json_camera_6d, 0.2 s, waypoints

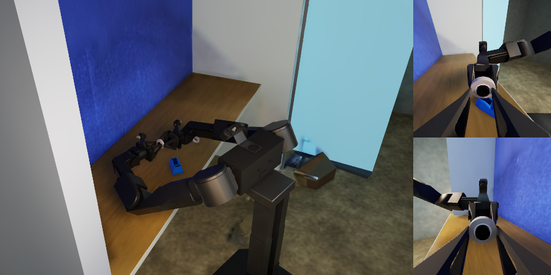R -220 28 1818, -65 21 -73, -74 -39 55, 47. L -239 36 1802, 67 -38 64, 74 39 -55, 37. Base. Camera 1230, 0 -83 -56
{"right": {"position": [-0.220, 0.028, 1.818], "rotation": [0.169, -0.898, -0.406, -0.738, -0.388, 0.551], "gripper": 0.047}, "left": {"position": [-0.239, 0.036, 1.802], "rotation": [0.037, -0.839, -0.542, 0.743, 0.386, -0.547], "gripper": 0.037}, "base": [0.000, 0.000, 0.000]}

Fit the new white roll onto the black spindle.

{"right": {"position": [-0.220, 0.028, 1.818], "rotation": [0.170, -0.898, -0.406, -0.738, -0.389, 0.552], "gripper": 0.003}, "left": {"position": [-0.240, 0.040, 1.798], "rotation": [0.034, -0.840, -0.541, 0.735, 0.388, -0.556], "gripper": 0.040}, "base": [0.000, 0.000, 0.000]}
